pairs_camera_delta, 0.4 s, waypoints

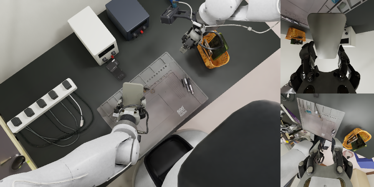R 155 -161 847, -28 35 89, 55 -70 45, 34. L -30 27 913, 12 -56 82, -99 -11 7, 71. Camera 1081, 0 -16 -99

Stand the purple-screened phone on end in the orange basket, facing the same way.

R: position x=-49 y=+17 z=-22 rotation rx=+0.3 ry=-6.0 rz=-7.5 grip=+5 | L: position x=+20 y=-42 z=-10 rotation rx=+9.2 ry=-4.2 rz=+6.6 grip=-15
